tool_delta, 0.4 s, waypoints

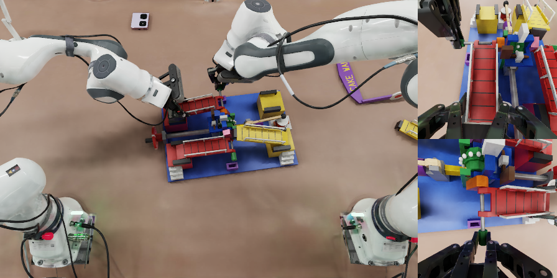R 31 906 550, -25 96 -10, -95 -27 -15, 17. L -91 915 463, 52 85 9, 15 1 -99, 52. Camera 1027, -1 94 35, 100 1 0

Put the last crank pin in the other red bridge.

R502497497501500501484 L501500500500500500460
